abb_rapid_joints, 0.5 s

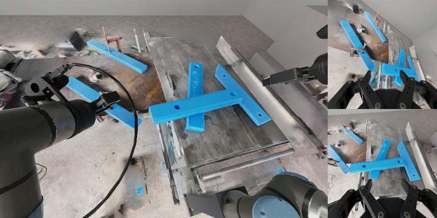R joints -73 -53 -110 -78 83 15, 371 -434 437, 50 2 -87, 1 -100 -1, 88. L joints -100 -64 -130 -30 78 -35, 410 108 347, 66 -34 -67, 12 -83 54, 88. Camera 149 7 705, 52 -18 -84, -19 -98 9
T_ROB_R: MoveAbsJ [-72.7,-53.4,-110.4,-78.3,83.3,14.9], vmax, fine, tool0;
T_ROB_R: g_MoveTo 87.6;
T_ROB_L: MoveAbsJ [-100.4,-64.0,-130.3,-30.5,77.6,-35.3], vmax, fine, tool0;
T_ROB_L: g_MoveTo 87.6;

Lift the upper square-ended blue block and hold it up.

T_ROB_L: MoveAbsJ [-115.6,-96.5,-143.5,36.0,84.4,-65.9], vmax, fine, tool0;
